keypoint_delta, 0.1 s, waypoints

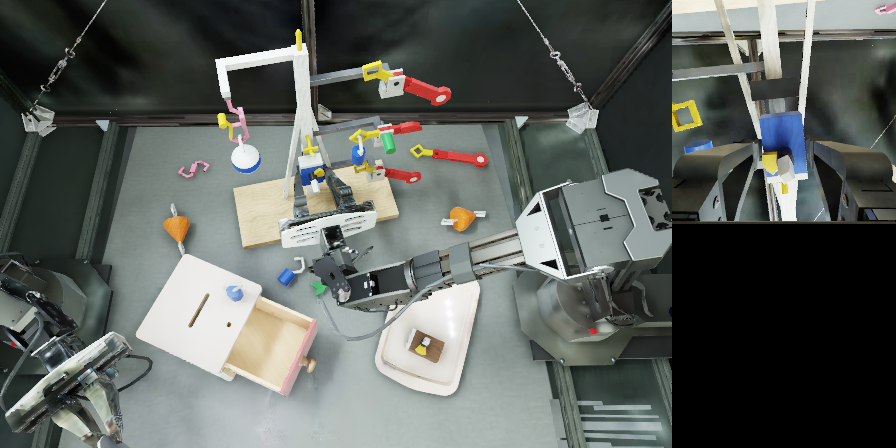R -29 641 378, -27 16 95, -96 -10 -26, 37. L -266 613 -9, 69 1 -73, -73 0 -69, 3. Camera 821, 1 91 42, 100 -1 0

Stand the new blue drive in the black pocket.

R495508517486499495516502504 L501500501502498502495498496
